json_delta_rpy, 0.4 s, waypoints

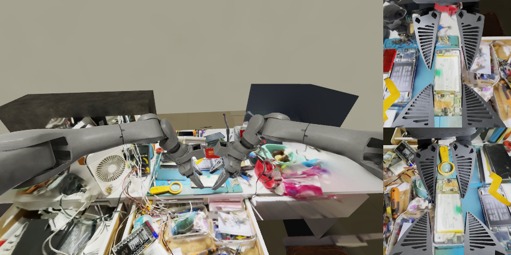R 530 -71 61, -1 47 -88, 100 2 0, 83. L 529 -11 59, 7 -45 -89, -100 -6 -5, 65. Base. Camera 50 25 666, 84 1 -54, 0 -100 -1

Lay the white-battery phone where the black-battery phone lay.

{"right": {"position": {"x": 1.9, "y": 0.9, "z": -1.1}, "rotation": {"roll": 0.1, "pitch": -0.1, "yaw": 0.0}, "grip": 0.63}, "left": {"position": {"x": -0.1, "y": -0.1, "z": 0.1}, "grip": 0.45}}
